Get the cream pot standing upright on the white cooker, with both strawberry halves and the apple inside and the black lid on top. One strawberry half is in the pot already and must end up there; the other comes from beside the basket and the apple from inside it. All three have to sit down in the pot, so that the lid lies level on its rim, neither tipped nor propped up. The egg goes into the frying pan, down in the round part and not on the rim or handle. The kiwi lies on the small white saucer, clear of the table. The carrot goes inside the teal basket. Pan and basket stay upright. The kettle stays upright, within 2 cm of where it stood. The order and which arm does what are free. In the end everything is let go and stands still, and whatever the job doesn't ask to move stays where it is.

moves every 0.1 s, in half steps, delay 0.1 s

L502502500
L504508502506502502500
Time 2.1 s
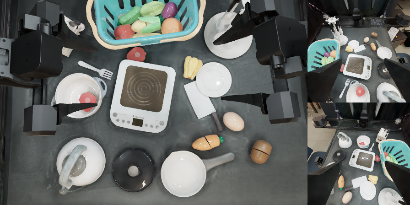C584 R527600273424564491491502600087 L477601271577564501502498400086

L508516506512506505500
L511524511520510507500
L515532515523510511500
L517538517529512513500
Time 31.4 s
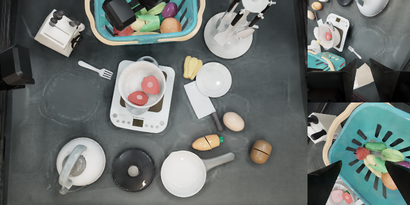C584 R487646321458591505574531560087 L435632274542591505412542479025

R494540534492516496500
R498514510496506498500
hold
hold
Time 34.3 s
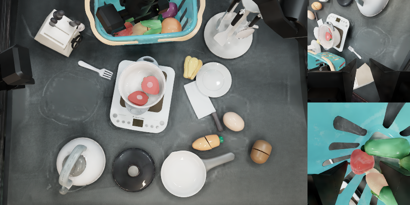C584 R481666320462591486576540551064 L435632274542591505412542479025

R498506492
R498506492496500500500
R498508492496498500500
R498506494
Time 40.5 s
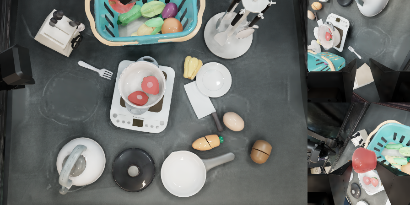C584 R488609310432574496560559554044 L435632274542591505412542479025

hold
hold
hold
R488548463497496486500
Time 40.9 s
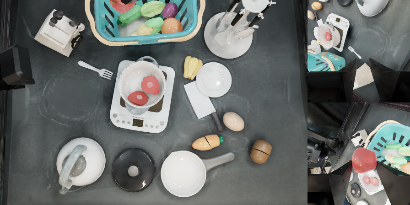C584 R488609310433574496561558554044 L435632274542591505412542479025

R476646377492486452500
R490722307498478424500
R512690330503480432500
R516590419504490466500
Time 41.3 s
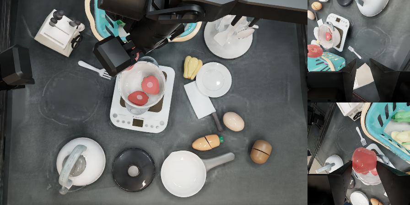C584 R487638284463592489571536560044 L435632274542591505412542479025

R503512488
R498494508
hold
hold
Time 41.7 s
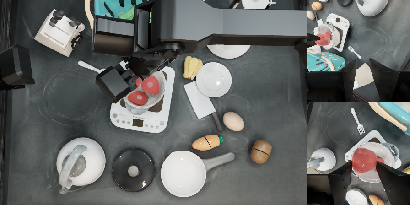C584 R489644279471595489573530562044 L435632274542591505412542479025

hold
R500500500500500502505
R500512500500500500500
R500522500
R500524500500500496500
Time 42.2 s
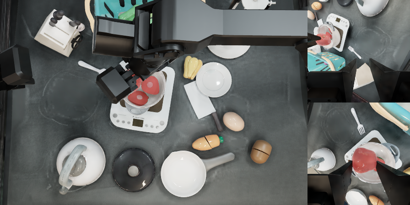C584 R489645279470595489573530562043 L435632274542591505412542479025

R498524500
R500520500
R502520500500500498500
R500514500
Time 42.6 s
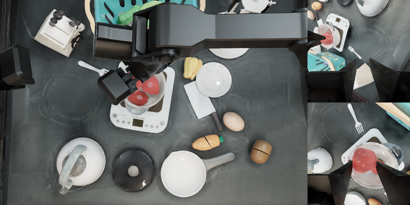C584 R489650279472595489573528562043 L435632274542591505412542479025

R500510502500500498500
R500512502
R500514502
R500512500500500498500
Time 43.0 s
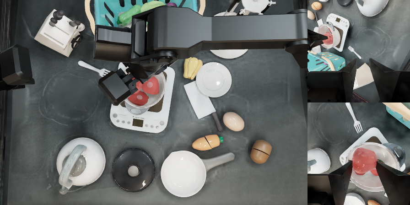C584 R489652279473596489574527562043 L435632274542591505412542479025

R500512500
R500510500
R500510500
R500510500500500498500
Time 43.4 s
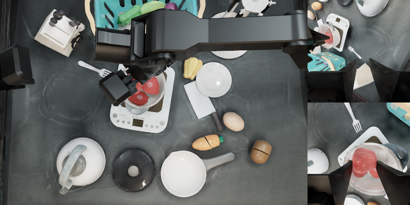C584 R489654279474596489574527562043 L435632274542591505412542479025

R500510500
R500510500
R502510500
R500508500500500498500
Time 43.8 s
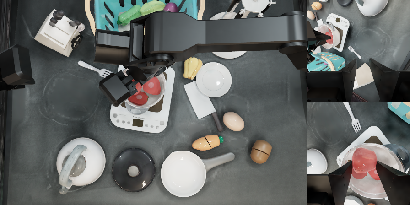C584 R489656279475596489574526562043 L435632274542591505412542479025

R500508500
R500508500
R502510500
R500504500
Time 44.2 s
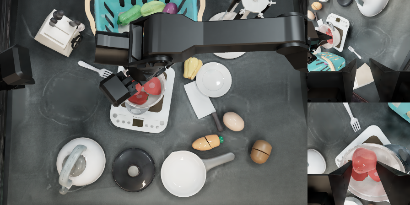C584 R489658279475596489574526562043 L435632274542591505412542479025

hold
hold
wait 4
R502502502500500498522
R502502500500500498522
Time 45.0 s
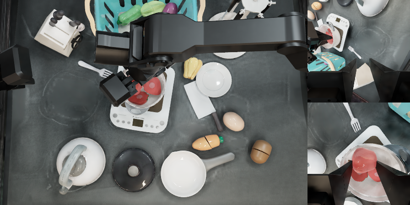C584 R489658279475596489574526562047 L435632274542591505412542479025

R500500500500500500513
hold
hold
hold
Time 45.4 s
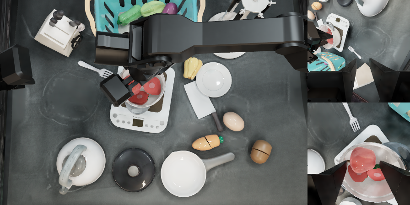C584 R489658279476597490574525562065 L435632274542591505412542479025

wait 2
R500490500
R500480500
R500474500
R500476500
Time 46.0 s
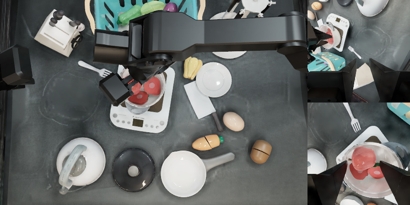C584 R489656279476596490574525562065 L435632274542591505412542479025

R500476500
R500474500500500502500
R500474500
R500476500
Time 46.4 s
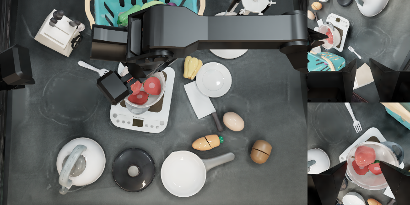C584 R488651279475596490574526562065 L435632274542591505412542479025

R500472500500500504494
R502472500502500508494
R500482500500500506489
R500494500500500502491
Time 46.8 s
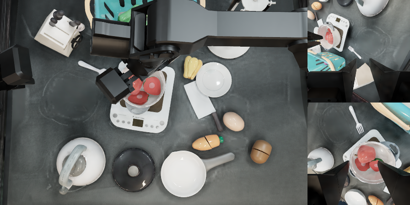C584 R488646279472595490573528562054 L435632274542591505412542479025

hold
hold
hold
hold
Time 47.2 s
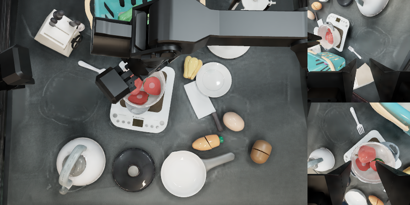C584 R488645280472595490573528562048 L435632274542591505412542479025

hold
R499502486504494500500
R495506444512476503500
R493510392522454507500
R498512346530436509500
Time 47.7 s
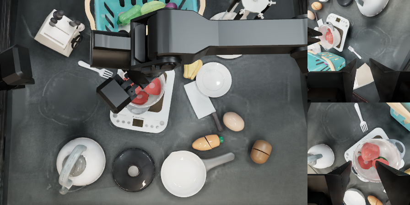C584 R488646273472596492566526571048 L435632274542591505412542479025

R511514324533426512500
R523512321533424514500
R530510333531430514500
R533506365525444511500
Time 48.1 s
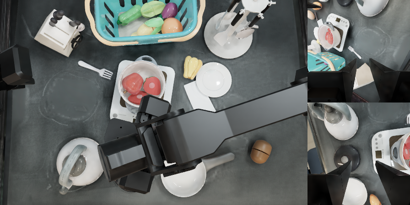C584 R491649238467594496520511597048 L435632274542591505412542479025

R522504415516464509500
R510502468506486504500
R500500496
hold
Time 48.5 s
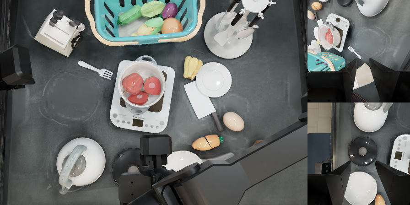C584 R495650224463593497498502600048 L435632274542591505412542479025

hold
hold
hold
R480544497502500498500
R446630495502500496500
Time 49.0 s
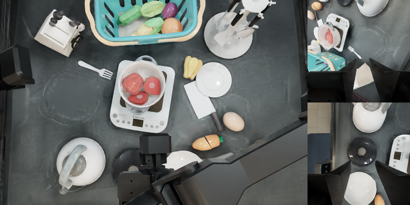C584 R494650224463593497498502600048 L435632274542591505412542479025

R440656499502500494500
R468594502
R492520500
hold
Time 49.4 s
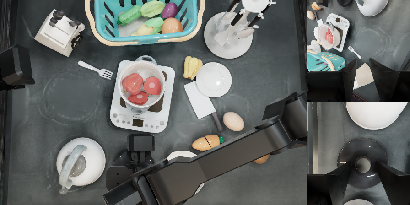C584 R487672224466594499499501600048 L435632274542591505412542479025

hold
hold
R500502500502500500495
R500502500500500500495
R500500500500500500492
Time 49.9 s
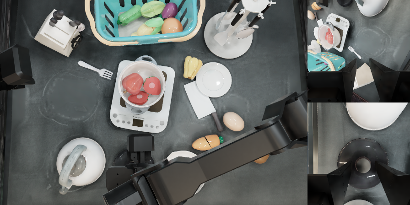C584 R486672224465594499499500600042 L435632274542591505412542479025

R500500500500500500492
R500500500500500500495
R500502500500500500492
R502502500500498500492
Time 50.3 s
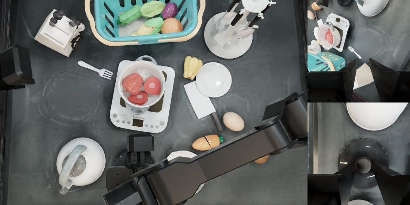C584 R486672224465594499499501600032 L435632274542591505412542479025

R500500500500500500492
R500500500500500500492
R500500498500500500495
R500500500500500500495
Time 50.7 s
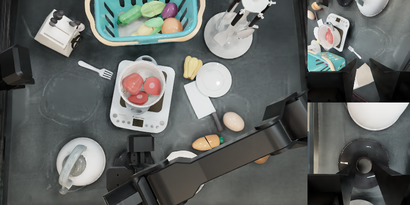C584 R486672224465594499498501600029 L435632274542591505412542479025

R504490500500500500506
R506482500
R508476500
R508472500
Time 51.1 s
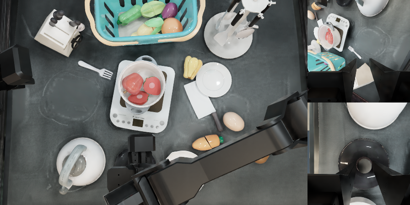C584 R487670224466594499498500600029 L435632274542591505412542479025

R504482500
R502492498
hold
hold
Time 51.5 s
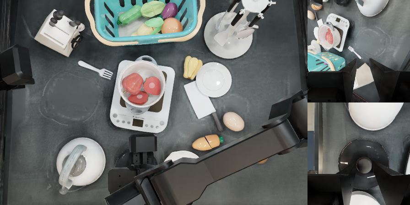C584 R488668224466594499498500600029 L435632274542591505412542479025

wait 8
R492466536498510504500
R484392613493530512500
R493336676491546518500
R506358659491542516500
R508434575496520508500
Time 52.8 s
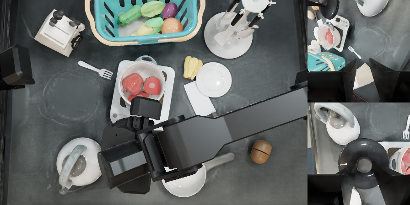C584 R486645247458590504519505598029 L435632274542591505412542479025

R505492510
R504506494
hold
hold
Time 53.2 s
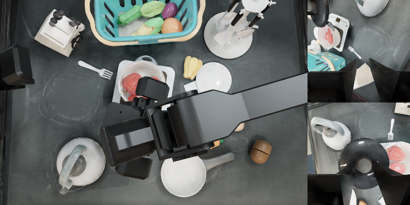C584 R487641252456590504524507597029 L435632274542591505412542479025

hold
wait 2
R507508556502514492500
R528524660503544480500
R541530688501554476500
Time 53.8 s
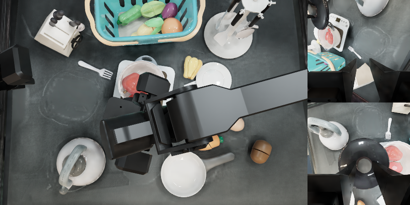C584 R488642259460591508530505595029 L435632274542591505412542479025

R529518608501532486500
R509504520500506496500
R500498490
hold
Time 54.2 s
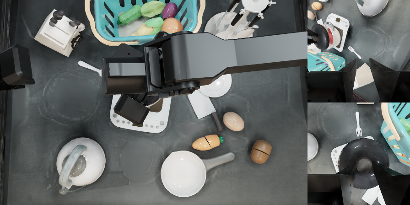C584 R493644278470594515549501587029 L435632274542591505412542479025

hold
hold
hold
R498508500
R496528498
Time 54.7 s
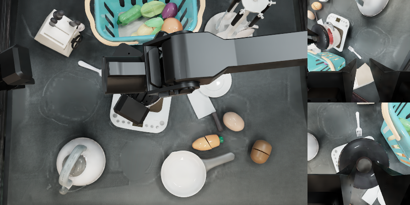C584 R493645279470594515549501587029 L435632274542591505412542479025

R498532498
R498520500
R500504500
hold
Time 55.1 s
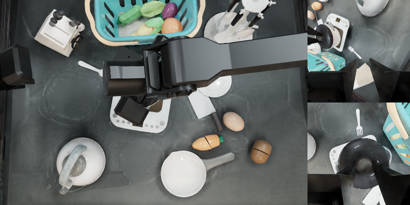C584 R492649278470594515549501587029 L435632274542591505412542479025

hold
hold
R500502500500500500518
R500502500500500500518
R500502500500500500510
